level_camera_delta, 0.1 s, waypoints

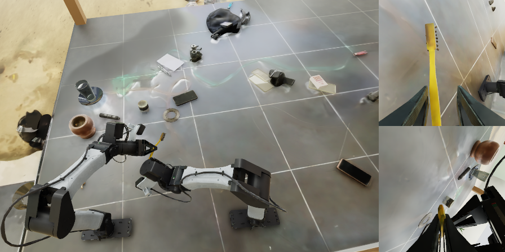R -192 811 340, -53 57 62, -63 -76 16, 7. L -185 795 402, 75 60 27, 66 -67 -34, 37. Camera 1047, -2 84 54, 100 2 0

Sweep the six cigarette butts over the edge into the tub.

R500500500500501500493 L498518494493499501501
